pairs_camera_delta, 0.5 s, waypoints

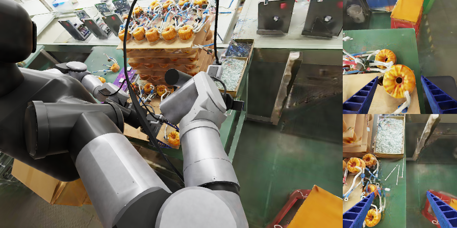R 176 -43 633, 47 -10 87, 87 17 -46, 103. L 11 103 756, 84 50 23, -40 84 -35, 84. Camera 746, -33 -49 -81

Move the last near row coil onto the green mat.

R: position x=+0 y=+0 z=+0 | L: position x=+4 y=+1 z=+2 rotation rx=+0.1 ry=-0.1 rz=-0.1 grip=-65
